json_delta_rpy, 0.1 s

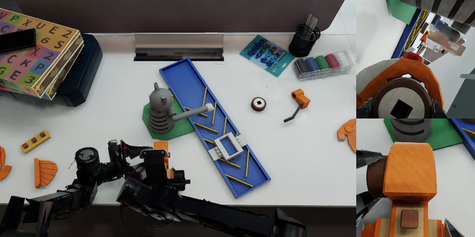R 271 73 110, 71 3 -71, 5 -100 0, 73. L 328 115 83, 46 -85 -27, 50 0 87, 51. Camera 5 1 938, 47 2 -88, 0 -100 -2

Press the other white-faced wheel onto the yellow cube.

{"right": {"position": {"x": -7.9, "y": -3.5, "z": 12.3}, "rotation": {"roll": -1.0, "pitch": 0.3, "yaw": 1.1}, "grip": 0.84}, "left": {"grip": 0.12}}
